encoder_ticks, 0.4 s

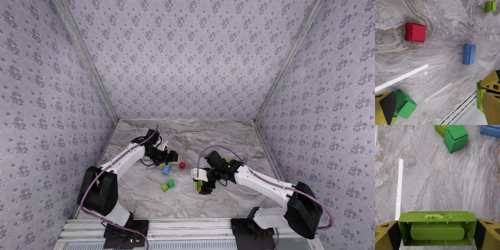R joints 43 77 50 -37 -25 -44, 176 -44 109, 0 57 -82, 100 2 2, 63. L joints -20 91 66 -47 39 -17, 286 99 136, 3 -66 -75, -14 -74 65, 79. Camera -119 37 875, 68 -3 -73, -2 -100 3
2537,2926,2613,1632,1758,1551,63,1823,3086,2804,1508,2491,1855,79

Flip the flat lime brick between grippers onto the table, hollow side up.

2671,3019,2715,1454,1931,1635,52,1774,3201,2924,1345,2227,1901,80
